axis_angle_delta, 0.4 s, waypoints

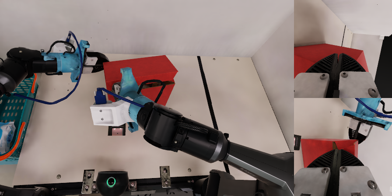R 263 25 263, 66 38 -64, 65 13 75, 0. L 404 71 216, 36 -84 -41, 16 -38 91, 0. Camera 2 -1 711, 47 -12 -88, -5 -99 10

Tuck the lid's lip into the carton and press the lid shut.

right position: 0.2 0.0 0.4; rotation: -0.31 0.46 -0.83 0.1
left position: 1.1 0.9 1.5; rotation: 0.51 -0.68 -0.53 8.9
